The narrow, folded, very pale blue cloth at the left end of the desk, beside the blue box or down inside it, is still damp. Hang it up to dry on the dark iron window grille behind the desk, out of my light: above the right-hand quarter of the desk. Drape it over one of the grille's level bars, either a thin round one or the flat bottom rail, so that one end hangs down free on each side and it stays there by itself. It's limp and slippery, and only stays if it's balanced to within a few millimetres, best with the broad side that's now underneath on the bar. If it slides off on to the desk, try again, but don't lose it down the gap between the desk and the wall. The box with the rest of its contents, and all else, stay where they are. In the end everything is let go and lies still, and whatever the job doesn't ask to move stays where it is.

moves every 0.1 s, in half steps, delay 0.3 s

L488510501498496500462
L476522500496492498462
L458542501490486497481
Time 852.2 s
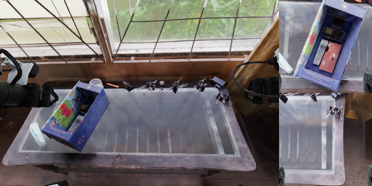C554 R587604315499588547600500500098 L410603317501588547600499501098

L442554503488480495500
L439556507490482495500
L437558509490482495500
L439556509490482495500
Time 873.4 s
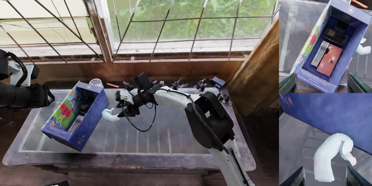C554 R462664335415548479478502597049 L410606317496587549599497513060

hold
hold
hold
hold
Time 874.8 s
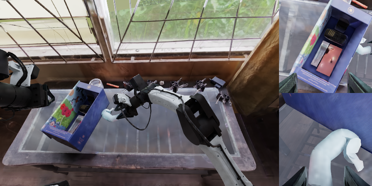C554 R459671335417548471468502595045 L410606317496587549599497513060

R493524493
R493524493
R494520496
R496516498
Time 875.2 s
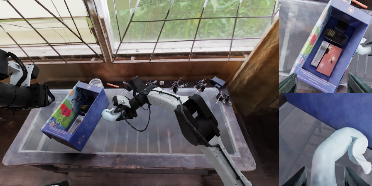C554 R458673334418548470467502594045 L410606317496587548599497513060

R498512498
R498512498
R498510498498500500464
R498510496498500500464
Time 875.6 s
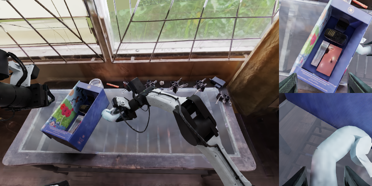C554 R457675333418548470466502594045 L410606317496587548599497513060

R498510496498500500482
R500506496498500500485
R500504498498500500485
R502506496498500498485
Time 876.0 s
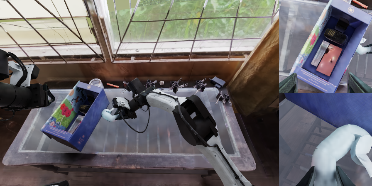C554 R457675333418548470466501594024 L410606317496587548599497513060

R502504498
R502504498
R502504498
R502504498
R502504498
R502504498
R502504498
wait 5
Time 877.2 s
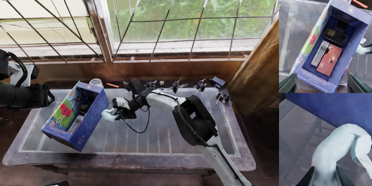C554 R457675333418548469466502594024 L410606317496587548599497513060

hold
hold
hold
hold
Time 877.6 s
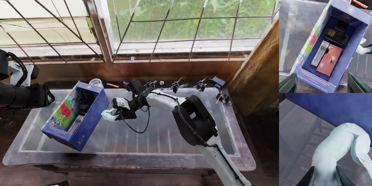C554 R457676333418548469466502594024 L410606317496587548599497513060

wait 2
R502494502
R504486502
R512460505
R517434507
R527404514500502502490
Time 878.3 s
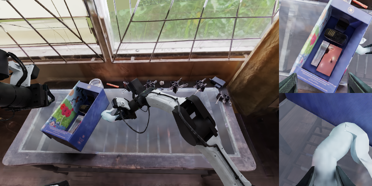C554 R457676333418548469466503594024 L410606317496587548599497513060

R531376519500504502490
R532368527496514506490
R531366533491520511490
R532382531483528513490
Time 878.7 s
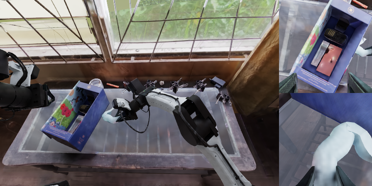C554 R460674330421550465466510593024 L410606317496587548599497513060

R528404526477534512490
R524418526473536514490
R519416532473538516490
R517406538476540518490
